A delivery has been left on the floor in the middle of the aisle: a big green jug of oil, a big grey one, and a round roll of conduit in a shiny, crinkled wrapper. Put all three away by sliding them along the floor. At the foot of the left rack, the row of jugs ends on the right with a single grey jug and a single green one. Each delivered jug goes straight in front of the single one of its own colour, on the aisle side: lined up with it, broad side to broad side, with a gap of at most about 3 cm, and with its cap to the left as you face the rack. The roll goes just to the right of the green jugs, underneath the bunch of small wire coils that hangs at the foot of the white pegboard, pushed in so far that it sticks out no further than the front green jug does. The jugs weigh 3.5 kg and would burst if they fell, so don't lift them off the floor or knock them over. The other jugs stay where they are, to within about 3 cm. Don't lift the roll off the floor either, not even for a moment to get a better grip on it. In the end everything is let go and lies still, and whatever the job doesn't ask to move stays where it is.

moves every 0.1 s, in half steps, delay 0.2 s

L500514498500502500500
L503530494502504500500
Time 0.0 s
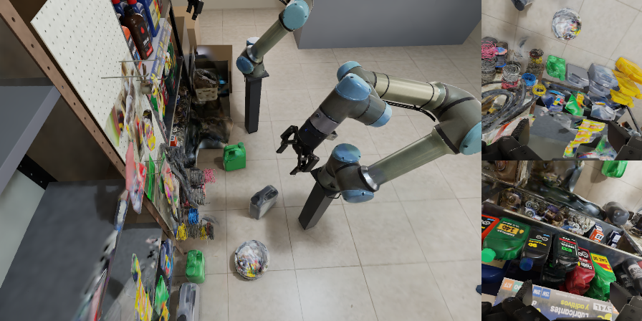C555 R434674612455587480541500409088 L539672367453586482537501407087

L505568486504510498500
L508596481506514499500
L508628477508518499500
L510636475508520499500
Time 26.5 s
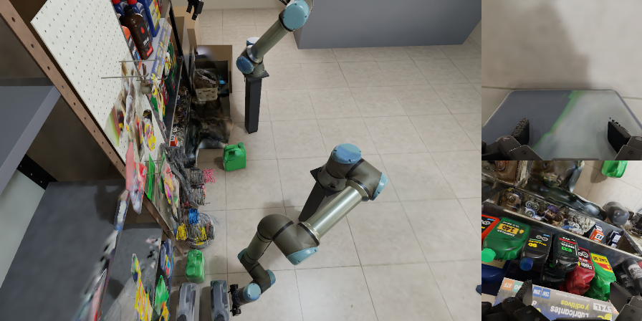C555 R434674612455587480541500409088 L487905292464593496511500401087

L456498494
L454498498
L454498500
L456498500
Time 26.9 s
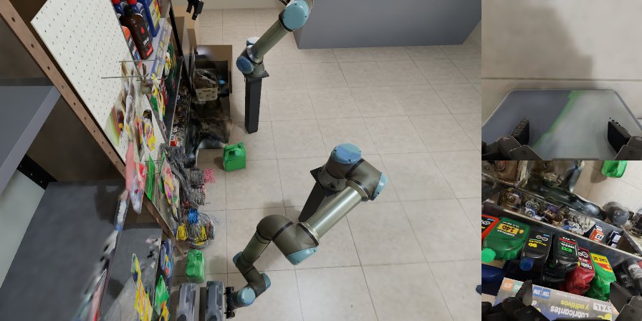C555 R434674612455587480541500409088 L480905290463593498505500400087

L458498500
L466498501
L474498502
L486500501
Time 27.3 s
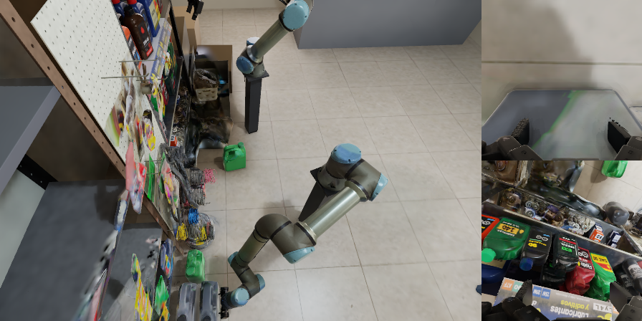C555 R434674612455587480541500409088 L473905290463593498505500400087

L492500501
L496498502
L496498502
L496498502
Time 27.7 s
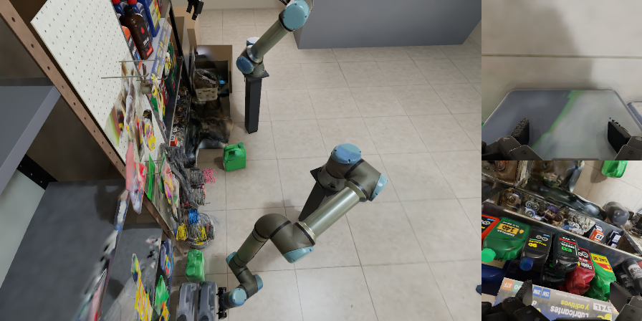C555 R434674612455587480541500409088 L472906290463593498505500400087

L496498502
L496498502
L496498502
L507496513500498500500
L516492525
L535484559504492502500
L547478584506490503500
L552474617508484503500
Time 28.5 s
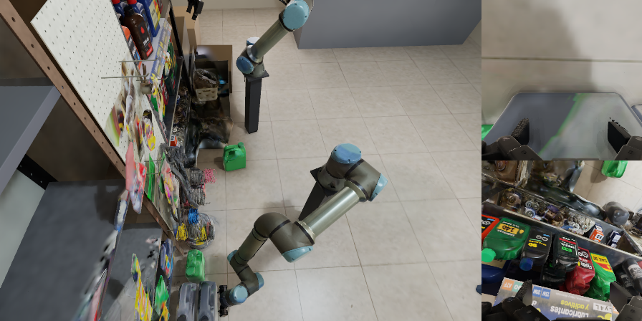C555 R434674612455587480541500409088 L475905295463593498507501400087

L545472628506484503500
L536470640506480503500
L528470639506480503500
L520468642506480501500
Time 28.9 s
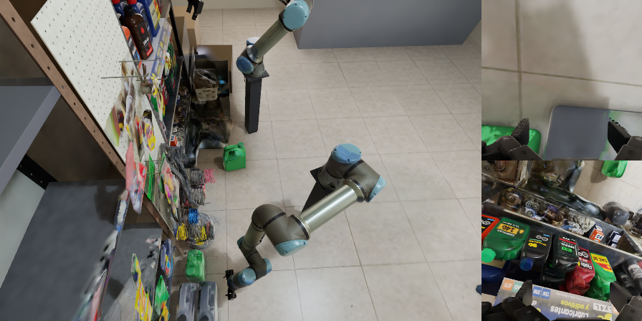C555 R434674612455587480541500409088 L484900318461592498517506402087

L516468642506480501500
L509466643506478501500
L505466643504478502500
L503464643504478502500
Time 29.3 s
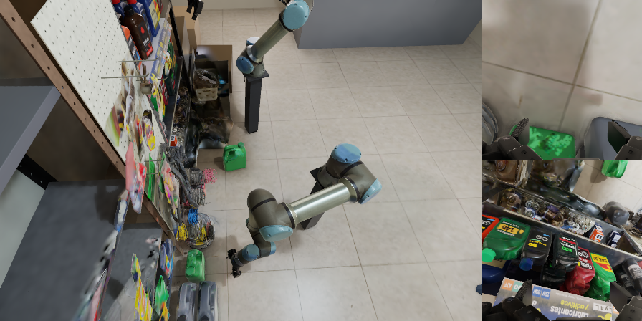C555 R434674612455587480541500409088 L487895344461592497530510405087

L501464643504478502500
L500462641504476500500
L497460642504476500500
L495458642504478500500
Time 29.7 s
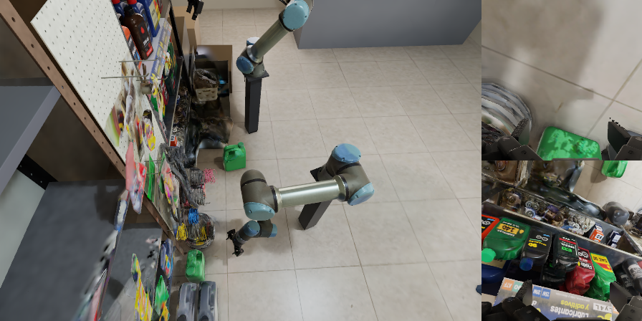C555 R434674612455587480541500409088 L488888371461592494544512411087

L495456642504478502500
L495456642504478502500
L495454642504476502500
L493454642504476502500
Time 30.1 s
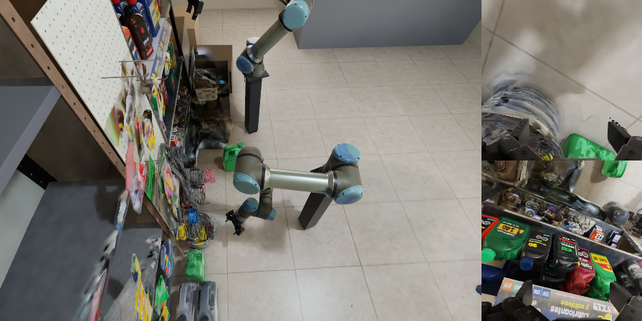C555 R434674612455587480541500409088 L488881397461592490556515418087

L496454640502476502500
L496454640502478502500
L496454640502478502500
L496452640504478502500
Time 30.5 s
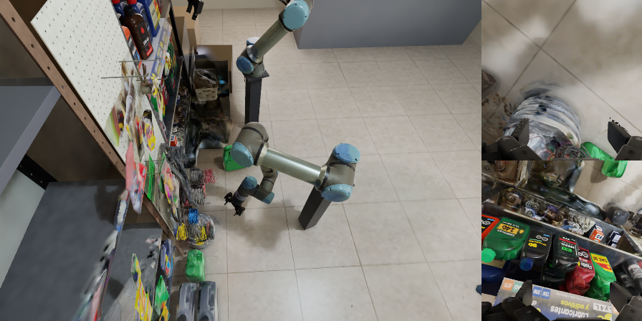C555 R434674612455587480541500409088 L487873423462591486567517428087

L498452640504476502500
L498452640504476504500
L497452642502476504500
L497454642502476504500
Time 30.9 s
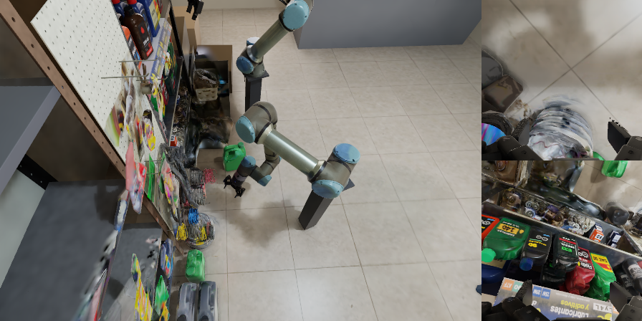C555 R434674612455587480541500409088 L486864449463591482577519439087

L499454643502476504500
L499458643504476504500
L499458643502478504500
L501462645501476506500
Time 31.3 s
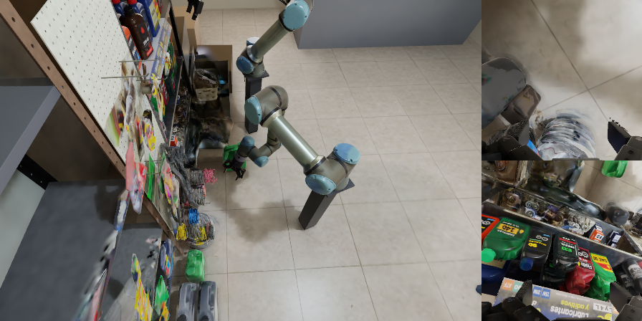C555 R434674612455587480541500409088 L486856475464591478585522452087

L503466645501476506500
L505472647503476506500
L503476649503476506500
L505484649501476508500
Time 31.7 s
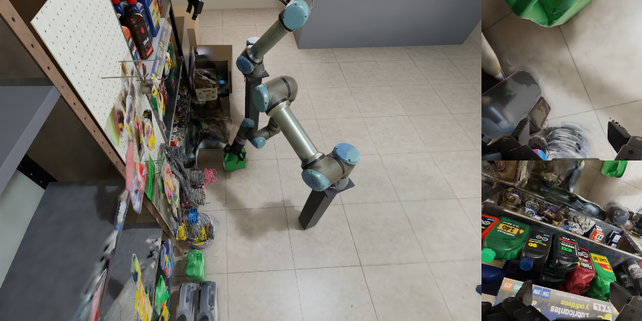C555 R434674612455587480541500409088 L487850502465590474590525466087

L505492647501476508500
L507506643499476510500
L507516643499476510500
L508528639499476510500
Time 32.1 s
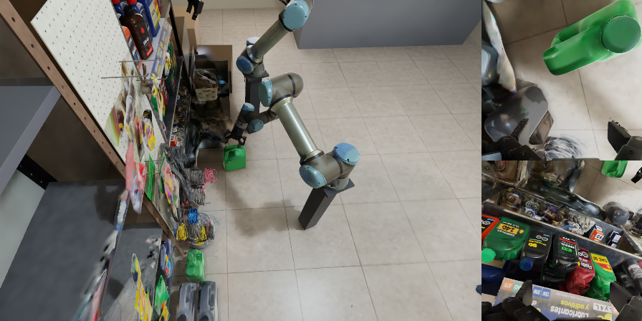C555 R434674612455587480541500409088 L488848529465588469593530480087

L506536631501478510500
L505538605499482510500
L503538585499486508500
L501528552500490504500
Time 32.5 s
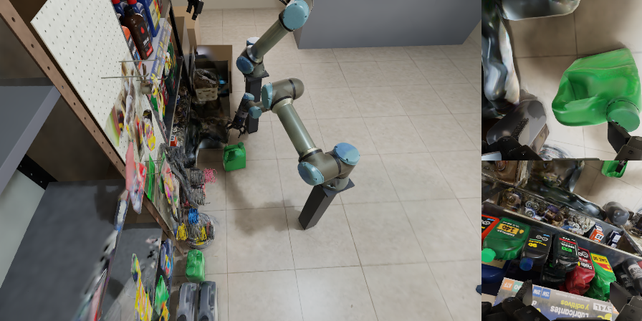C555 R434674612455587480541500409088 L489854554464586464593537493087

L501522536500494504500
L503510514
L501506506
hold
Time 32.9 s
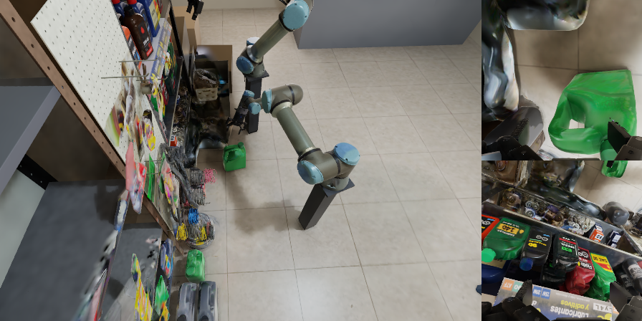C555 R434674612455587480541500409088 L489858562463585462592539498087

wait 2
L500516500
L500532500
L500570504502502504500
L499598506501502506500
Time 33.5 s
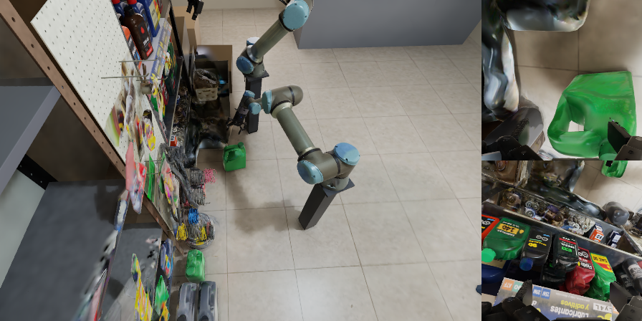C555 R434674612455587480541500409088 L489860562463585462592539497087

L501628508501502506500
L499634506502502504500
L500632500
L500624496
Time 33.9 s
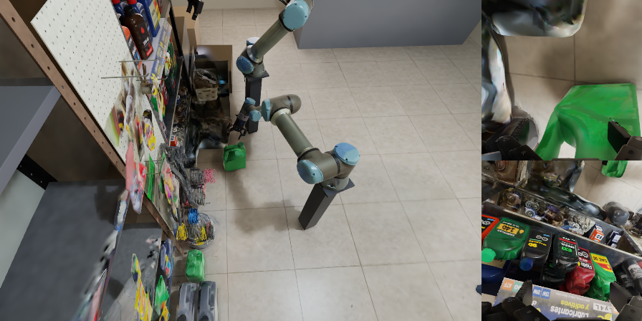C555 R434674612455587480541500409088 L489881563460584463591542497087

L501608490500502502500
L501596486
L500566476
L499548466
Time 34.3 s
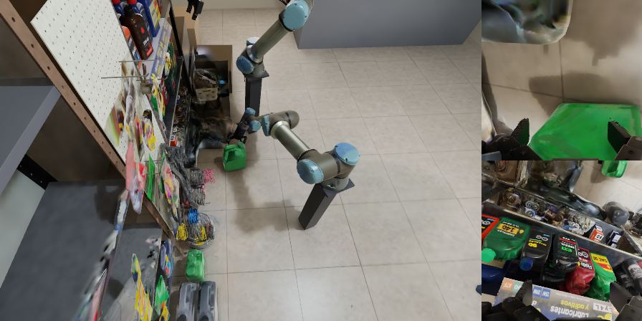C555 R434674612455587480541500409088 L489901562458583464590544496087

L497522464
L495508469
L496498476
L494496477500498498500
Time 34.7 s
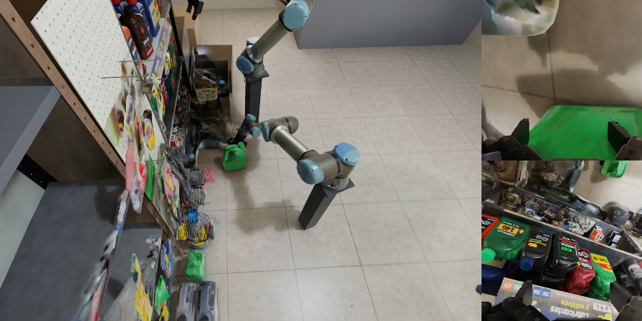C555 R434674612455587480541500409088 L489908556458583464590543496087

L494496473501496494500
L493500463499494492500
L494500459499492492500
L494500459499492492500
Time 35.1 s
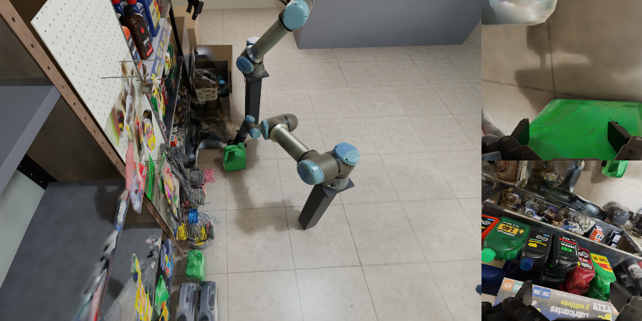C555 R434674612455587480541500409088 L489907552461585464591541498087

L494498457501492492500
L494498457501494492500
L494498457499494492500
L494500457499492492500
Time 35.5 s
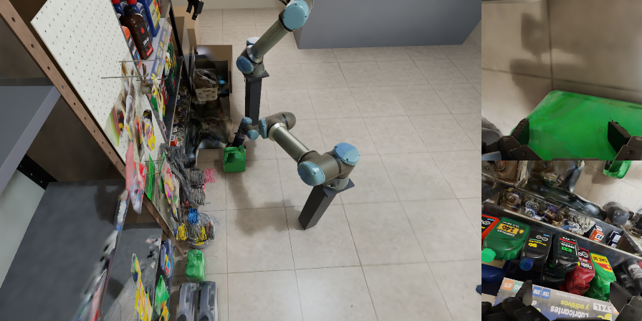C555 R434674612455587480541500409088 L488907544468587462593536502087

L494500455499492492500
L496502455501492492500
L498500458499492492500
L498500458499492492500
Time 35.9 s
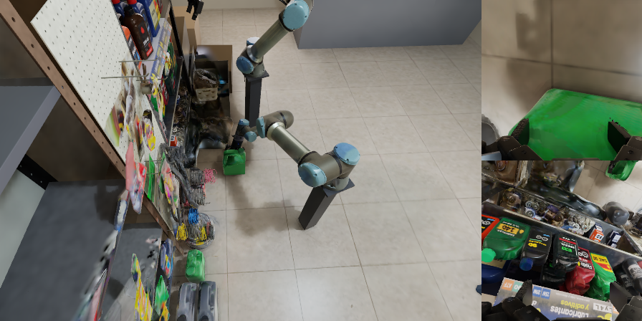C555 R434674612455587480541500409088 L487907538473588461595532506087

L498500456499492492500
L498500454501492490500
L498500456501492490500
L500500456501492492500
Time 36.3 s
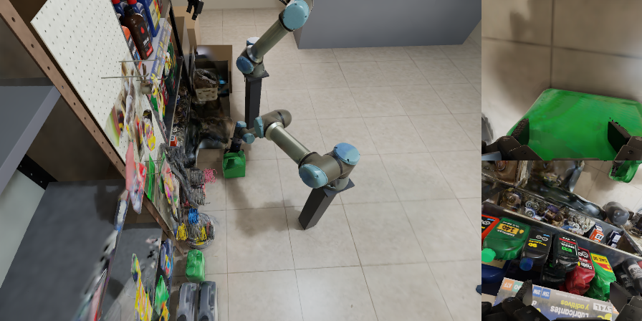C555 R434674612455587480541500409088 L487907531479589460596527511087

L500500458501492492500
L500500456501490492500
L500500458501490492500
L502500456501492492500
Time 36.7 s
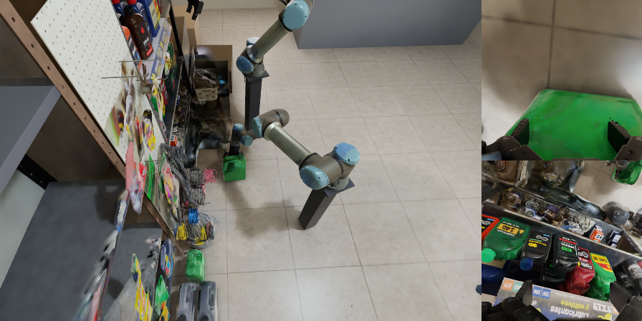C555 R434674612455587480541500409088 L487907524486591460596522516087

L502500456501492492500
L504500456501492490500
L504500456501492492500
L504500456501492492500
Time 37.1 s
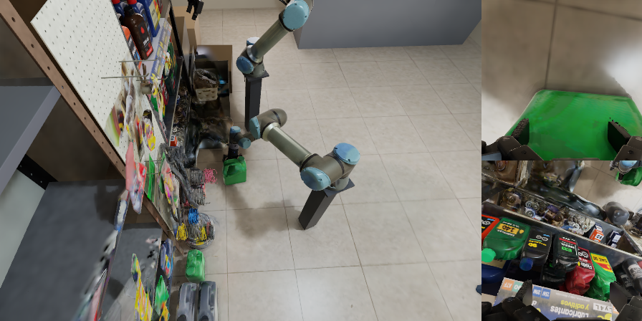C555 R434674612455587480541500409088 L487907517493592460596517521087

L504500460501494492500
L503500468501494492500
L504500480
L501500488
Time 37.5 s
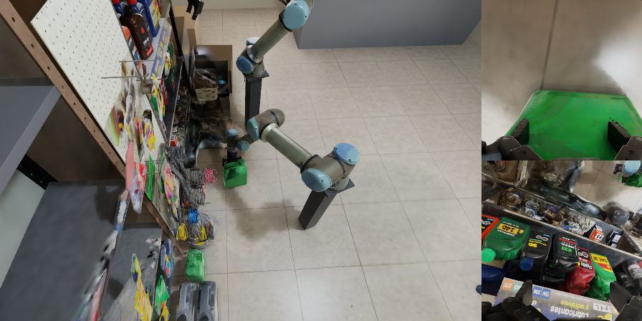C555 R434674612455587480541500409088 L488907511499592461596512525087

L501500494
L501500494
L501500494
L501500494
L500500496
L500500496
L501500490
L501500486
L504500476500496500500
L504500472
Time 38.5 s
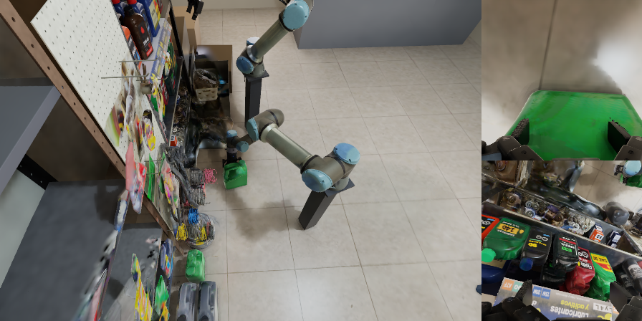C555 R434674612455587480541500409088 L488907509500592461596511526087

L505500462500494498500
L508500461
L508500455498494496500
L510500457498494498500
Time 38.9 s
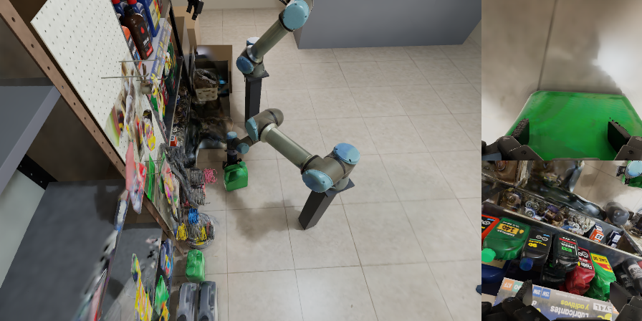C555 R434674612455587480541500409088 L489908504501592462595511529087

L508500457500494498500
L510500457500494498500
L510500457
L510500457500494498500
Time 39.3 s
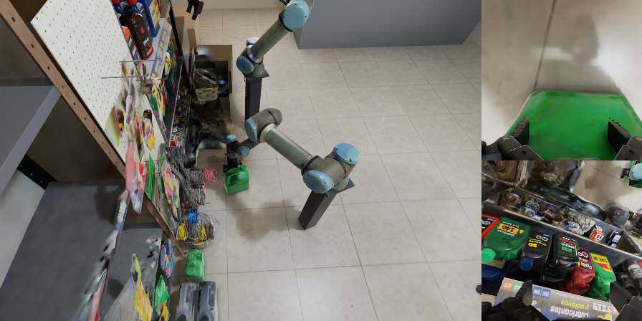C555 R434674612455587480541500409088 L491908496504592462594510532087

L512500457
L510500459500494498500
L512500459
L512498459500494496500
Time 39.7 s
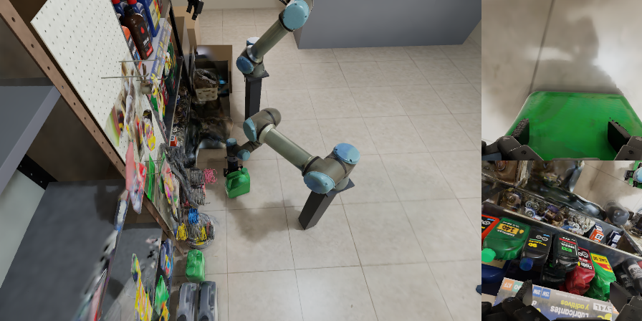C555 R434674612455587480541500409088 L493908490505593463593509535087

L514498457
L514500457500496496500
L514500457498496498500
L514500457
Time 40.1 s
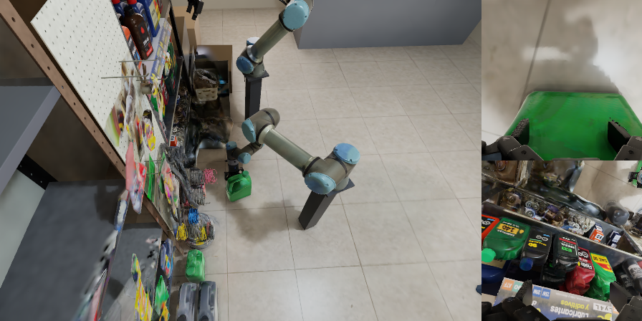C555 R434674612455587480541500409088 L495908484507593463593507537087

L514498459500496498500
L514500457
L516500457500496498500
L516500457
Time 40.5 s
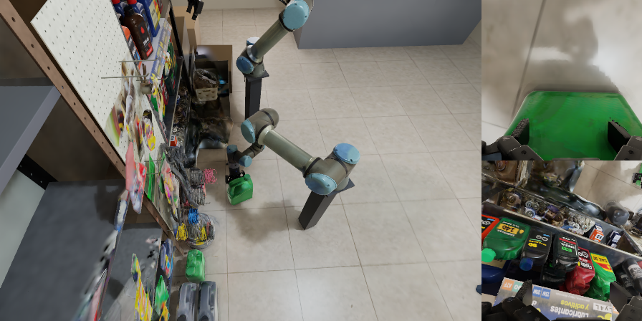C555 R434674612455587480541500409088 L497908477509593464592506539087

L516498459500498498500
L516498459500498496500
L518500459
L518500459
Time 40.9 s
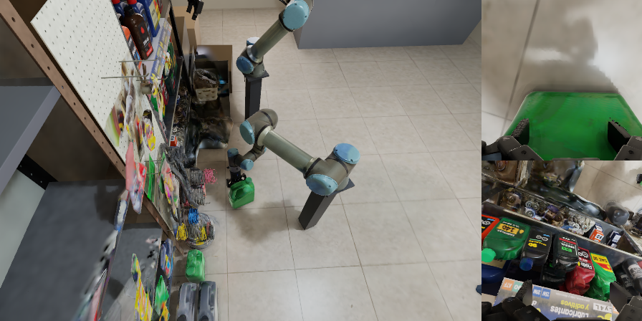C555 R434674612455587480541500409088 L500907470510593464591505540087

L518500459
L518498459500500498500
L518500459
L518500459
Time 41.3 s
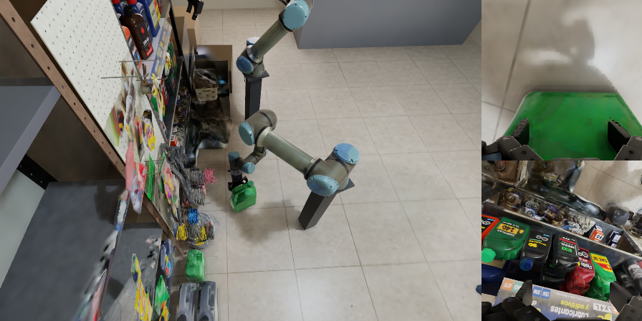C555 R434674612455587480541500409088 L503908464511593464591504541087

L518500459500502496500
L520500458
L520498460500504496500
L519498462
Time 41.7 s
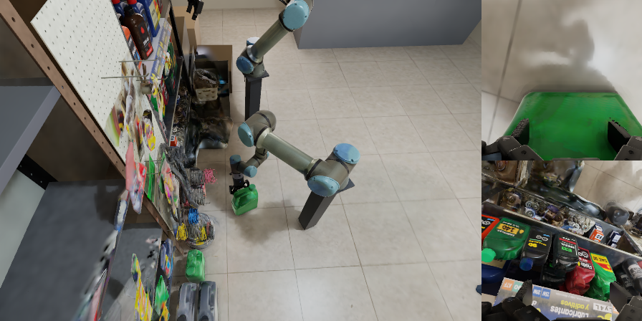C555 R434674612455587480541500409088 L506908457513593465592503540087

L520498460500506498500
L520500460
L522500460500508498500
L519500462498506498500
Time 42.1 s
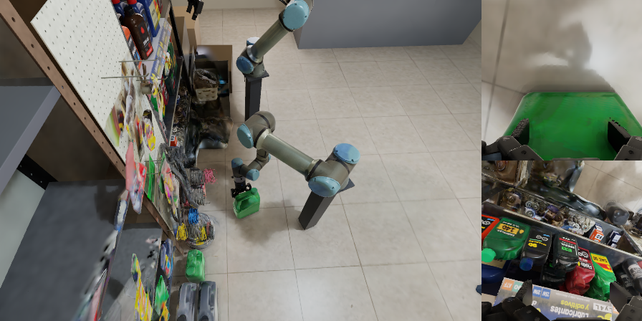C555 R434674612455587480541500409088 L509907451512593465593502537087

L521500464498508496500
L517502467498506498500
L512502477
L507502487
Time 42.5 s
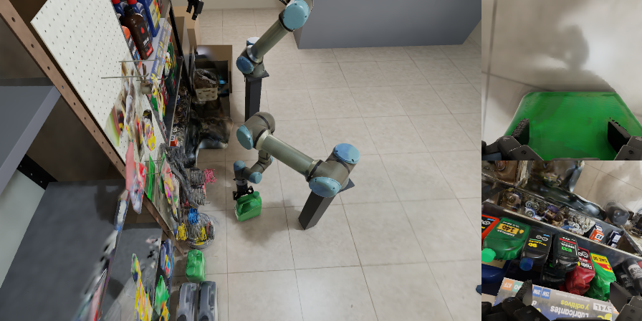C555 R434674612455587480541500409088 L512907446512593465594501533087

L505500492
L505500492
L505500492
L505500494
L505500494
L505500494
L507500489500502498500
L509500485500504498500
L514500477500508498500
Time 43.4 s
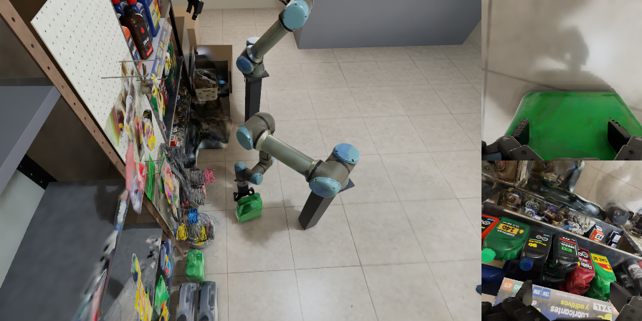C555 R434674612455587480541500409088 L513907444511593465595501532087

L516502475498508500500
L521502466498512500500
L523502464498512500500
L524500460498516498500
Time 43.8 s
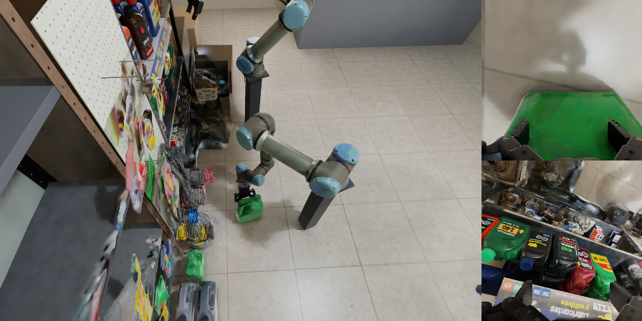C555 R434674612455587480541500409088 L514907441509593464596501527087

L522502460498514498500
L520500460498516498500
L520502460498514500500
L520500460498516500500
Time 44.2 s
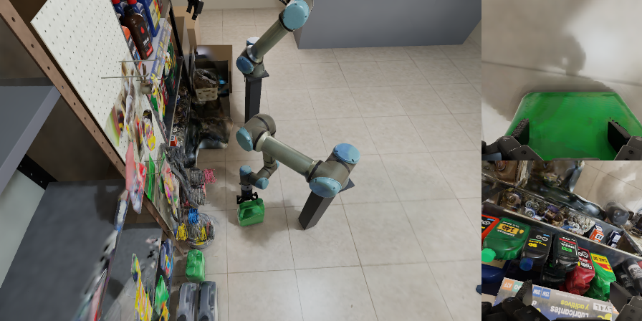C555 R434674612455587480541500409088 L518907435506593464598500518087

L520502458498514500500
L520500458500516498500
L518500457500514500500
L516500457498516500500
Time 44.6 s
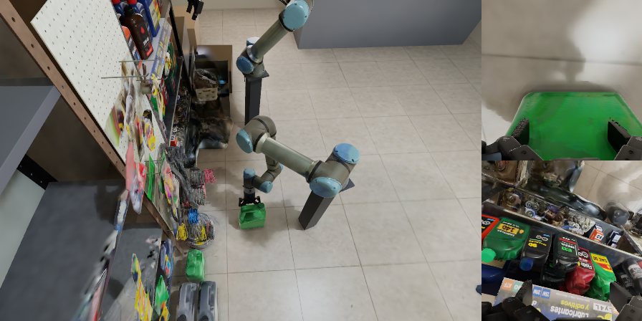C555 R434674612455587480541500409088 L521908429502593463600501508087

L516500457498516500500
L514500459498516498500
L514500457498516498500
L512500459498516500500
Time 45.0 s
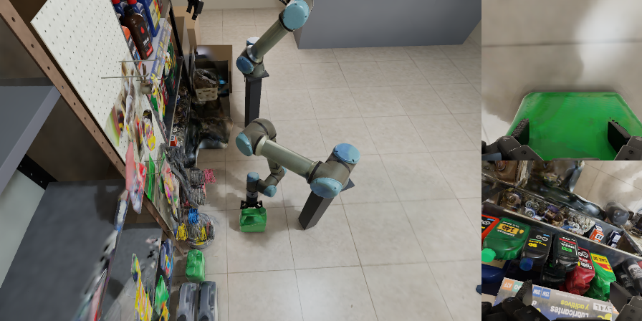C555 R434674612455587480541500409088 L523907423499593463600501498087

L512500457498516500500
L510500457500516500500
L510500457500516498500
L510500457500516500500
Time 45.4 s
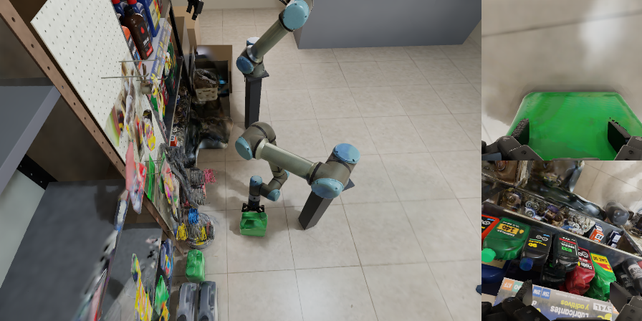C555 R434674612455587480541500409088 L524908415494593464599501486087

L508500459498516500500
L506500456498516500500
L506500458498516500500
L506500458498516500500
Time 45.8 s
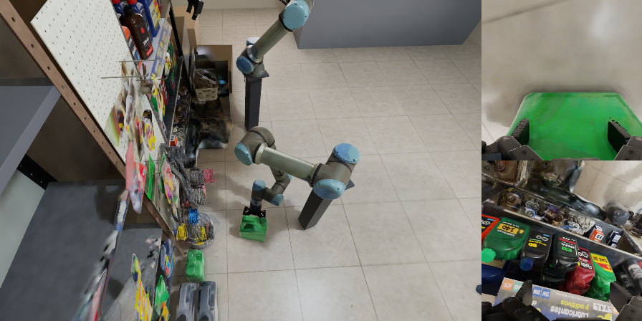C555 R434674612455587480541500409088 L525908409491593464597501477087

L504500458498516500500
L502500458498516498500
L502498458500516500500
L500500460500516500500
